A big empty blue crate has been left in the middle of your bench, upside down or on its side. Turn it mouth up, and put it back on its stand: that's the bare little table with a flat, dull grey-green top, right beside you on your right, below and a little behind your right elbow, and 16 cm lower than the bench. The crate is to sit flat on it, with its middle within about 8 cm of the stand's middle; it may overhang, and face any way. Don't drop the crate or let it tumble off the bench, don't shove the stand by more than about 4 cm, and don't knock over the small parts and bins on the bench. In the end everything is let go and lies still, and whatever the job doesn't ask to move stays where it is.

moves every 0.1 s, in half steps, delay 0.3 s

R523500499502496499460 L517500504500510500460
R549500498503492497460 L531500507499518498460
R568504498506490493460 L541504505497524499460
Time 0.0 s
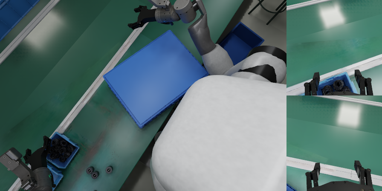C577 R485669377424557531534494594072e587663303 L393677239449560562577498564072e491662161

R574504496506488493460 L544504508497526499460
R568506498504490494471 L541506505499524498471
R568506498504490494488 L542504507499524498488
R572506493506488493500 L545508506497526497500
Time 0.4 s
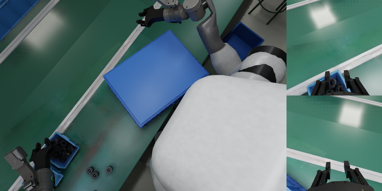C577 R496669376423557527526491596012e595660302 L400677242461560570586498551012e491659156

R567508495506490493500 L542506507497524499500
R565508491504490494500 L543508506499522498500
R571508489504488494500 L549510510499526496500
R568510492506490493500e558460483 L544510508497524497500e487476477
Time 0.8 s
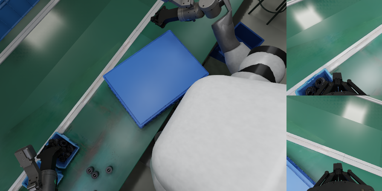C577 R509669375423559523517486597000e606655299 L409677244475561575594497534000e489654150

R566510488506490493500e562452482 L544508508497524499500
R574514481505486491500 L552510511499526498500
R567512484503488492500 L548510511499524496500
R564512483504490494500e547452477 L549510510497524497500
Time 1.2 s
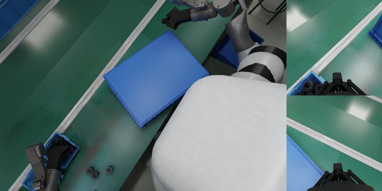C577 R522670372423561518508481598000e615649295 L419678246489561578599496516000e487650146

R568510475506486493500e553442472 L553508513497526499500
R568516475505488491500 L549506515499524498500
R563516475505488491500 L549508515499524498500
R565518470506486493500e538444472 L552510516499526498500e471472488
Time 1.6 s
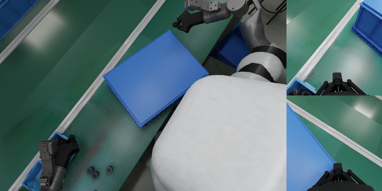C577 R535672368423563512497477597000e624641290 L430679249505562578600494498000e484647143

R561516474506488493500e541434479 L549510515499524498500e469470487
R563526470504488490500 L548514513497524499500
R563526468505486491500 L554516517499528498500
R558524472504488494500e523448482 L549514515500524500500
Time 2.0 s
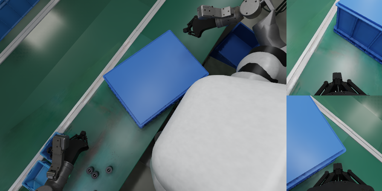C577 R547674362425566508486472595000e630632285 L441681252520562576598493480000e480644142

R556524473504488494500e527438487 L549514515500524500500e467480503
R563532464504484490500 L555516519499528498500e460480507
R556530467503486492500 L546518514497524499500
R548528470504490494500e509468484 L545516516499522498500
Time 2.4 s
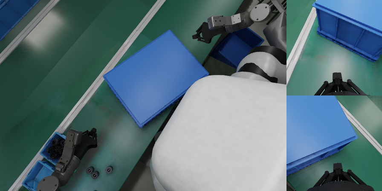C577 R558679356427568503475468591000e635623280 L452684256535561571592492462000e475642143

R543526472504490494500e509468486 L545516516499520498500
R542526470501490493500 L538512515500518500500e471492514
R532520478502492495500 L530510512500516500500e468484511
R520514486 L515510505498510501500
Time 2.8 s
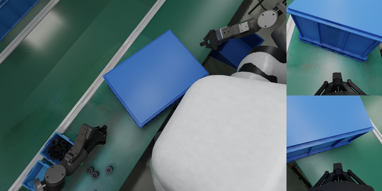C577 R567684350430572499464466587000e637617278 L462688258547562563585490448000e470641146

R516510487502496499500 L514506507500508500500
R516510487502496499500 L516506507500508500500
R515510490501498497500 L516504507500506500500e481486506
R513510490501498497500e504490499 L511504506500506500500e477480503
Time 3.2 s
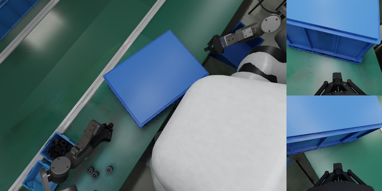C577 R572687346432573497459465584000e637615275 L467689260552562559580490441000e465639148

R512508491501496497500e502490499 L507506501500506500500
R512508491 L508504503500504500500
R510506492 L510504503500504500500
R510508492502498499500 L510502504500504500500
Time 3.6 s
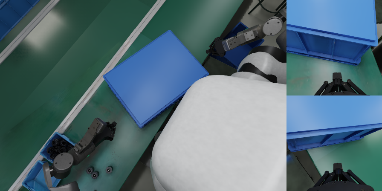C577 R574688345433574496457465583000e637614274 L470690261555562556577489437000e463639149

R509506494 L506500504e486488503
Le486486501
L495502498
hold
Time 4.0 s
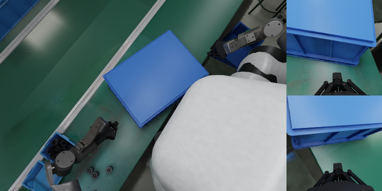C577 R576690343433574496455464582000e637614274 L472691262556561555576489436000e462639150

hold
hold
hold
R493528494 L511528506
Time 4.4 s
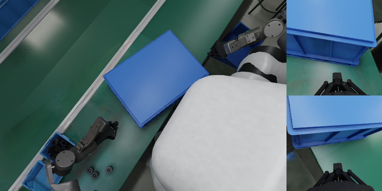C577 R576690343433574496456464582000e637615273 L471691262556562555576489435000e461638151

R484554487 L522554513
R482538488 L523542508
R476526484 L527530513
R472530479 L532532520
R472524479 L533528517
R474506483 L528512517e496506512
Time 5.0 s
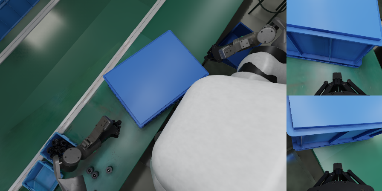C577 R574698341434575496455464582000e635619272 L474699264555562555576490436000e463641153

R474498483 L526502517e496504510
R476496484 L524496516
R485496489 L518496512
R488494492 L514494509
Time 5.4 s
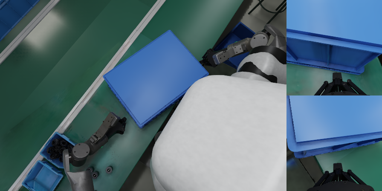C577 R568701337433574496456464582000e634621270 L480702268556562555576489436000e463644155

R488494492 L512492508
R490494491 L510492509
R490494491 L511492511
R491494493 L513490512
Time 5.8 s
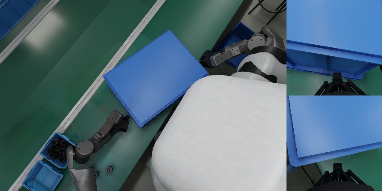C577 R566700335433574496456464582000e633621268 L483701270556562555576489436000e463645156

R487492490 L518488512
R487492490 L520488512
R486492491 L519488510505504496500
R486494491 L519488510505504496500
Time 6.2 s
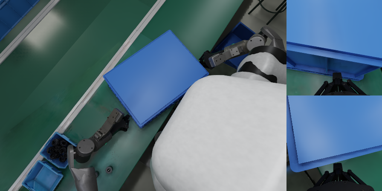C577 R565700334434575497456465583000e633620267 L483701270554564555577489437000e463645156

R486494491 L519488510503504497500
R486494491 L519488510
R486494491 L519488510505502496500
R486494491 L520488507505502496500
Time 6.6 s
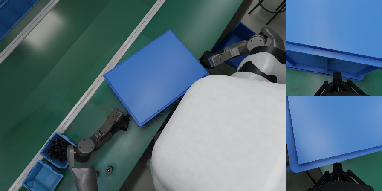C577 R566700334435576498456465583000e633620266 L483701270555564554576489436000e463645157

R486494491 L520488507505502496500
R484494491 L520488507505504496500
R484494491 L520488507505504496500
R486492491 L520488507503504497500
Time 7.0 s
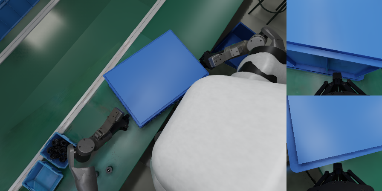C577 R566700334435576498456465583000e633620266 L483702271554564555577489437000e463645157

R462496491498490505500 L509492490505498496500
R439500492498484505500 L495494472505490496500
R416498490500480506500 L486498454503486497500
R411494488500480506500 L484500448502484499500
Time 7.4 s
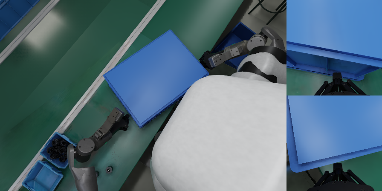C577 R565700334435576496455465582000e633621268 L482701270554563556577490437000e464643154

R412490490499480509500 L482496449503484501500
R415490491500480511500e499518561 L483492453504484500500
R420484493499482509500e499514561 L480478465505486502500
R427480495499484509500 L477464475505488502500
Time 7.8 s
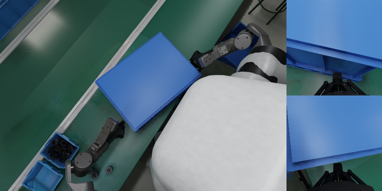C577 R551700334434575488446464576000e633626277 L476701261545562564585492448000e466635145

R429466500500486511500 L473454487507490506500
R432456503500488511500 L474452493507492508500
R434450507501490513500 L474448504507494508500
R436448508500490515500e494498556 L471448509507494508500
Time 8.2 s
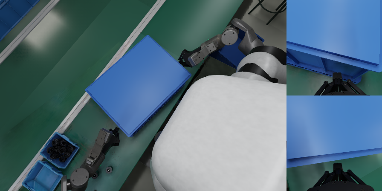C577 R537698334432571482441462571000e632629288 L469695255536561570590497457000e466624137

R435442511498492516500e493494559 L465446516508494510500
R436442513498492516500 L465444520509496512500
R434438518499492520500 L460440529509496512500
R431434521499494520500 L456438535509498512500e500520506
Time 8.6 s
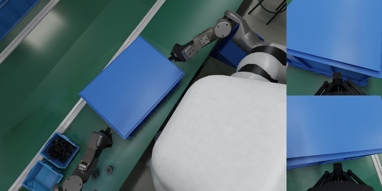C577 R526689337428566478440458568000e630631297 L461686256528560575593504462000e465616135

R434440522500494517500 L455444539509498512500e501538513
R437444521500494515500e478500554 L456450541510498509500
R449454514499496513500e484496545 L467458535507500506500
R450458516499496513500 L467462537507500506500
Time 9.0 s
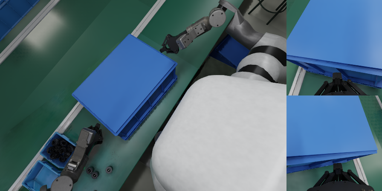C577 R516679343423559477443452567000e627632306 L452677260521560577593513465000e464616135

R444458520499496513500 L464464540507500506500
R447462519498496512500 L468468539507500506500
R447466519498496512500 L466472539507500506500
R441468524499496513500 L463474543507500506500
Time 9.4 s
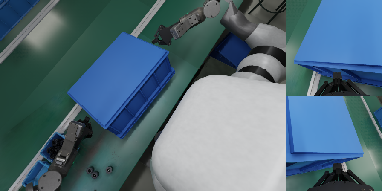C577 R505671350418552477447447567000e622632316 L442670267516559579592520467000e462624140

R450472516500496511500 L470480538506500504500
R449476518500496511500 L470482538504502505500
R441476524500496511500 L465484542504502505500
R458482513500496506500 L480488532
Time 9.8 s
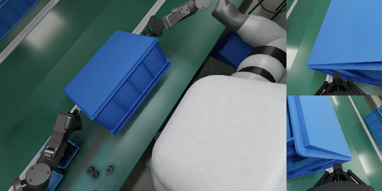C577 R496666356415547477451444567000e616633324 L433666273511558581592525469000e459630146

R459484510499496509500 L480490532503502503500
R447484519498498512500e454522520 L473490539504502505500
R441486524499498513500 L466490544505500507500
R439488525501498513500 L466494544506500509500
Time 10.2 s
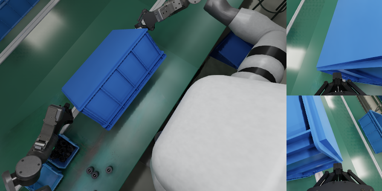C577 R487663363412542477454441567000e608634331 L424664279508557582591529470000e455634154

R438492527501498514500 L467496546506502509500
R438494527500498517500 L465498546506502509500
R439496525500498517500 L468500545504502511500
R442498523500498515500 L470500544504500511500
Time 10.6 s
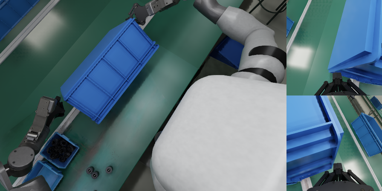C577 R476663370409536478459437566000e598639335 L414664286502556583589536473000e452636162

R445500520500498515500 L476502542504500509500e495518541
R449502518500498515500 L480504540504502509500e497516540
R456502513501498513500 L484502536505502507500
R461502509501498513500 L489502532504502505500
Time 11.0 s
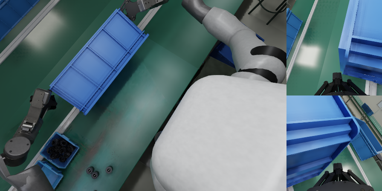C577 R465664378406527479466433566000e585643337 L404665293495556583586545476000e449638169

R487498520499498509500 L488496507503504503500
R513494532 L484492483504504500500
R538492541503502501514 L472494457
R552496544506504500507 L464502441
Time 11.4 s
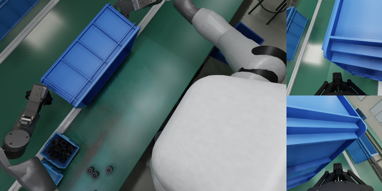C577 R460666382404520479471431566000e577645338 L399667296492554583584548477000e448639173

R564496515511508500506 L475498437498500494500
R569496490514512499500 L482492438498500490500
R548504481509506496500 L486492460498500494500
R548504474510504498505e561502469 L495490461497500493500
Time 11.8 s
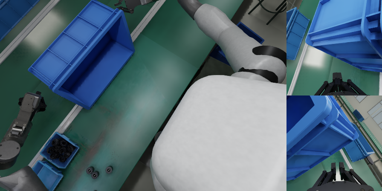C577 R467664388404519481473428564007e579643339 L395665288494553585584548476000e449637169

R557496471515508500505 L502480452499502486500
R550498474513508499500 L497482456498500490500
R549500467512508497506 L503484458497500488500
R558496462517510500505 L514478455497502482500
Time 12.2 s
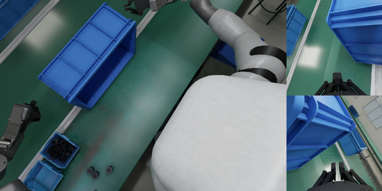C577 R479663384403520490478422558011e596643332 L393662277500554584588540474000e449634163

R554500463514510499500 L509478458496502484500
R553504460513510499511 L509482468497502488500
R555502454515512500511 L509480475498500490500
R552504453515512500507 L507482475499500492500
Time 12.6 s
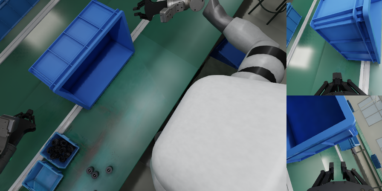C577 R490662378402521499481416551016e609642321 L395658269507556583591530472000e449630159

R529518449511508500523 L506492487
R507534443508506499522 L502500495e496480491
R497540439506506500514 Le494478491
R479526437507506501513
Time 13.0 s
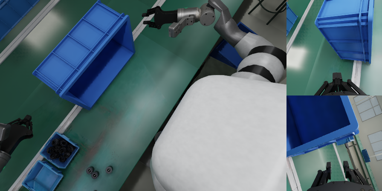C577 R498664369403521509485411542034e617644306 L397654265510556582592525471000e449627157

R465512439510508503511
R458502439512508502506
R457494440512508502500
R453486441512508502500
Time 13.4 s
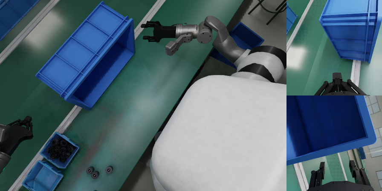C577 R496670359403521515486408537055e618647295 L397655264510556582593525471000e449625155

R450484440512508502500 Le496484495
R470488462508504503500 Le495482493
R471480464508504503500
R461478457511508500500
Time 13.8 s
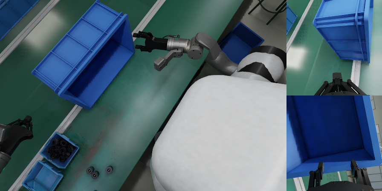C577 R486669346405519524488405528058e614651284 L397655265511556582593524471000e449625155

R452468444512508502500
R452462446512506504500
R456456449510506504500
R457454451510508503500
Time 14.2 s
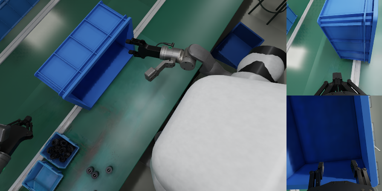C577 R479666338406517531489403521058e611653277 L397655264511556582593525471000e449624155

R472470468505504502500 Le497484497
R474466472506502504500e492508512 Le497484497
R474464472509506501500e490510517
R470460462507504501500
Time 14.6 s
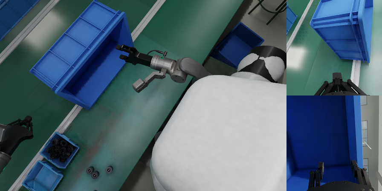C577 R472660330408514536491401514058e607655273 L397655265511556582593525471000e448623154

R475466471505502502500
R483476483
R487480488503502501500e494508522
R489480489e495508526
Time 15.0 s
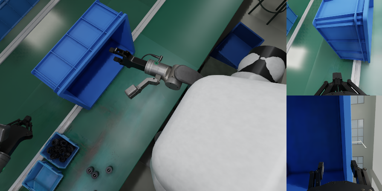C577 R466653324409511540492401509058e604657274 L397655264511556582593525471000e448622154

R488480486504500500500
R492484490
R493486492501502502500 Le497488497
R493486494e496504517 Le495486498
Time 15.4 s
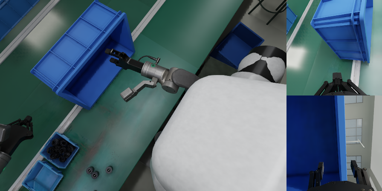C577 R464650322409510541492401507058e602659277 L397655264511556582593525471000e448621154

R493488492503500501500e496504523
R493488492
R496492495
R499494498
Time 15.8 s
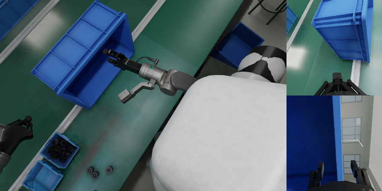C577 R463647320410509542492400506058e600660278 L397655264510556582593525471000e448620153

R500496500
hold
hold
hold
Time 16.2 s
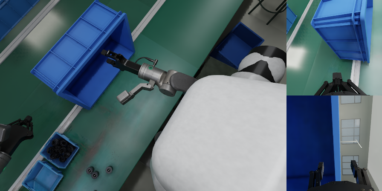C577 R462647320410509542492400505058e600660279 L397655264511556582593525471000e448620153

hold
R477498513
R455498527499502498500
R441498535499502498494
R436496534500500500494e429524550
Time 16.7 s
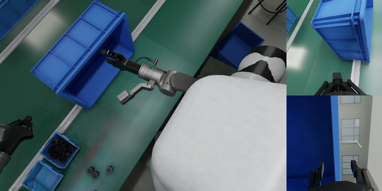C577 R462647320410509542492400505058e598661280 L397655264511556582593525471000e448620153

R442498532500500500490e441516556
R448500527503500501493
R458504519501500502493
R467506513
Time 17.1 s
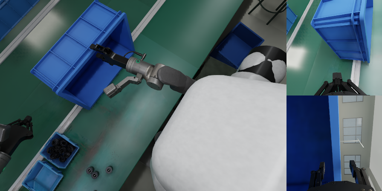C577 R449647327410511543491401507050e585666285 L397655264511556582593525471000e448620153

R482502509500500500460e484500526
R495500504500500500460e498498522
R500502500502498499469
R499494498501500502484
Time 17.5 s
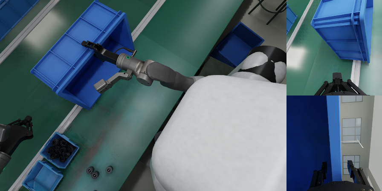C577 R442647330410510543492401507031e578667290 L397655264511556582593525471000e448620153

R499494498501500502484
R500494500500500500484
R502474506
R506452510
